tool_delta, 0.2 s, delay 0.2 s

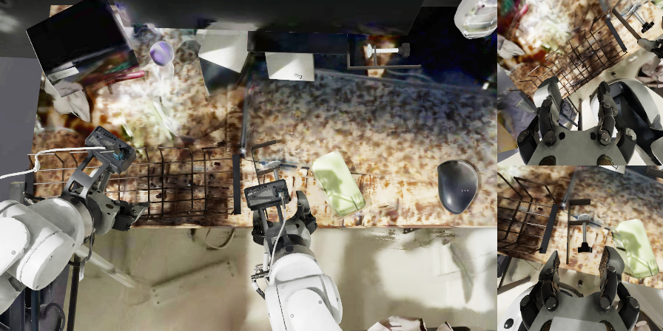R 54 1024 254, -11 61 78, 97 -11 22, 76. L -202 918 245, 31 82 48, 84 0 -54, 66. Camera 1055, 0 95 31, 100 0 0

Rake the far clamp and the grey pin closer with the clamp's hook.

R497501512500500501499 L500500500500500500501
